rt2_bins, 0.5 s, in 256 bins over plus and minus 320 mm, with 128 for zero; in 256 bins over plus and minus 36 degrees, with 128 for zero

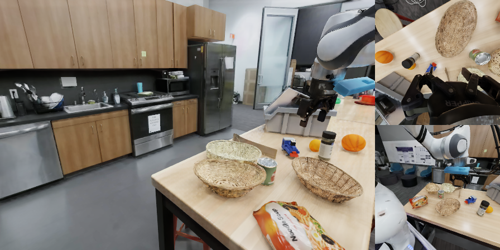R 415 -185 200, 12 -12 -98, 10 99 -11, 87. Camera 71 502 400, 84 -44 -31, -47 -88 0

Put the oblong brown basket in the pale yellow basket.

0 94 113 100 213 134 80 129
